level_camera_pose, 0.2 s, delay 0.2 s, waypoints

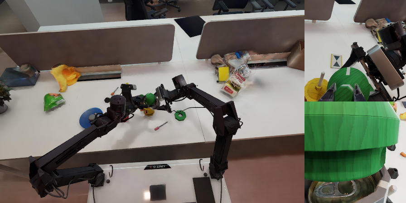R -9 737 500, -91 40 -14, -23 -20 95, 68. L -62 625 462, 54 31 78, 83 -38 -42, 18. Camera 913, -2 82 57, 100 2 0
R498684375409540486477480595068 L485656365554531578583462458018

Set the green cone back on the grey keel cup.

R498684375409540487477479595026 L485658366553532578583462459000
